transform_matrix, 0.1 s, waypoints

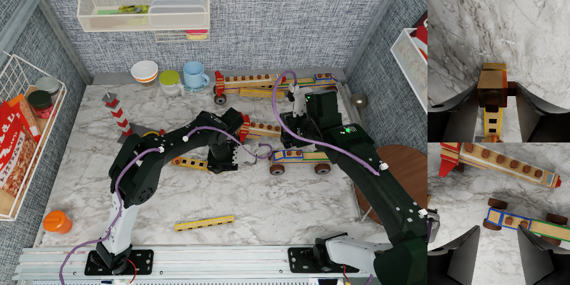R 321 -218 199, 68 19 -71, 26 -97 -1, 49. L 305 0 38, -4 -26 -97, -99 15 0, 43. Camera -117 3 859, 54 1 -84, -1 -100 -2
right matrix: 0.683 0.262 0.682 0.321 0.181 -0.965 0.189 -0.218 0.708 -0.006 -0.707 0.199; gripper: 0.049
left matrix: -0.148 -0.988 -0.040 0.305 -0.954 0.153 -0.257 0.000 0.260 0.000 -0.966 0.038; gripper: 0.043

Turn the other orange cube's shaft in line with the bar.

right matrix: 0.687 0.262 0.678 0.320 0.182 -0.965 0.188 -0.218 0.703 -0.006 -0.711 0.199; gripper: 0.050
left matrix: 0.141 -0.990 0.025 0.303 -0.958 -0.143 -0.249 0.002 0.250 0.011 -0.968 0.030; gripper: 0.000
